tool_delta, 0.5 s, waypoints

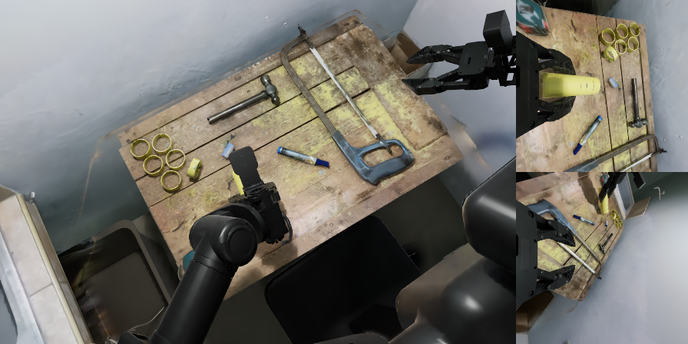R 338 771 447, -74 62 26, 33 0 94, 49. L -20 907 195, -14 92 37, 93 -1 37, 52. Camera 966, 0 96 26, 100 0 0

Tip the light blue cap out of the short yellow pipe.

R498448550550485452498 L455483517490553517488
